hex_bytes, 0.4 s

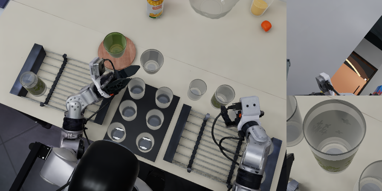R 287 880 243, -13 60 79, 99 0 16, 79. L -33 767 303, 79 -58 19, -30 -64 -71, 82. Camera 1020, 0 95 30, 100 0 0

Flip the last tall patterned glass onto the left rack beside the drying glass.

8617D58848028207F2084800800800800800800000
